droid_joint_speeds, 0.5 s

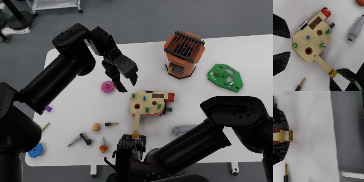R joints -75 -6 121 -113 54 38 85, 331 77 44, 49 -3 -87, 7 100 0, 28. L joints -73 28 -75 -62 -3 -17 -87, 511 100 124, -18 -23 -96, -67 74 -5, 33. Camera 155 -3 854, 42 9 -90, 3 -100 -9

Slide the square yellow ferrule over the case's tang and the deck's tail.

[0.00, 0.00, 0.00, 0.00, 0.00, 0.00, 0.00, 1.00, -0.08, -0.05, -0.18, 0.02, 0.04, 0.07, 0.04, 0.65]
